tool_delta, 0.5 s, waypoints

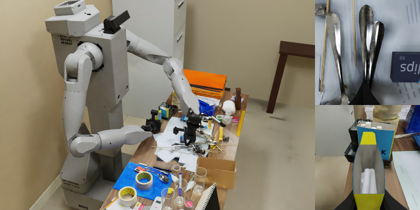R 1 1271 1665, 33 29 90, 94 0 -34, 25. L 182 1283 1447, -18 98 1, 8 1 100, 0. Camera 1310, 0 56 83, 100 0 0

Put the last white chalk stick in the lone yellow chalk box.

R500500500500500500497 L496508497500499500500
